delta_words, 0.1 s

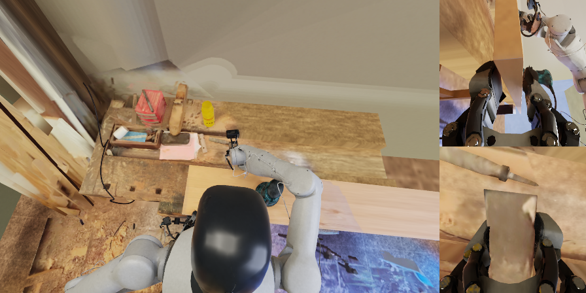R 104 1130 482, -5 86 50, 99 -1 12, 55. L -99 1078 128, 46 1 89, 12 -99 -5, 24. Camera 1153, 2 91 41, 100 -2 0

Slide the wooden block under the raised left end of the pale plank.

R left 2 down 1 near 38 cw 5 close 41 L right 0 tipaway 0 close 24
